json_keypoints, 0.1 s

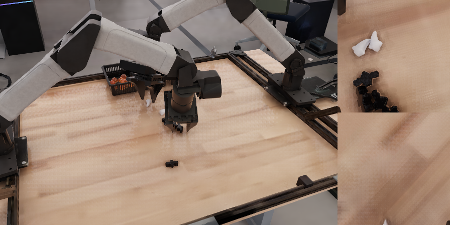R 144 10 21, -26 31 -91, 75 67 1, 40. L -49 -28 15, 52 -16 -84, -30 -96 0, 41. Camera -727 264 595, 77 -29 -57, -35 -94 0
{"right": {"points": [175.2, -26.6, 130.6, 121.0, -9.9, 20.6, 166.0, 30.4, 21.1]}, "left": {"points": [-110.7, -9.1, 115.8, -57.7, -57.3, 14.9, -39.7, 1.0, 14.9]}}

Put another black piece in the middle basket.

{"right": {"points": [175.1, -26.8, 128.7, 120.5, -10.6, 18.7, 166.2, 30.3, 19.1]}, "left": {"points": [-110.2, -9.3, 118.5, -57.4, -58.8, 17.9, -38.9, 0.3, 17.6]}}
